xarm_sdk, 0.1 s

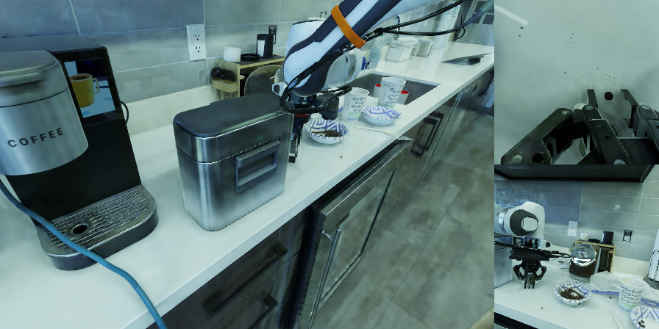R 596 142 13, -2 -1 -100, -68 73 1, 30. Camera 85 572 401, 74 -40 -54, -47 -88 2
arm.set_servo_cartesian([596.5, 142.4, 12.6, 179.6, -1.1, -137.2])
arm.set_gripper_position(286)

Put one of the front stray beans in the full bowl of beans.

arm.set_servo_cartesian([596.8, 142.4, 12.9, 179.6, -1.1, -137.2])
arm.set_gripper_position(5)
